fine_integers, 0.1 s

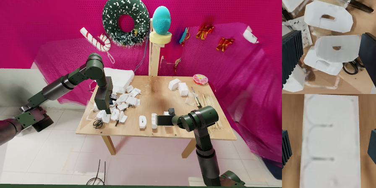R 506 -140 43, 58 0 -81, 0 -100 0, 71. L 545 176 89, 0 0 -100, -100 -1 0, 56. Base. Head 0 46. Camera 142 2 608, 70 1 -72, 1 -100 0
50611,-14007,4294,29903,56,9563,7125,54469,17607,8929,22301,-22066,22,5642,0,0,0,-2,7992

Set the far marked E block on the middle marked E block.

50623,-14023,4307,29892,81,9572,8597,54473,17625,8911,22321,-22040,-7,5646,0,0,0,-1,7984
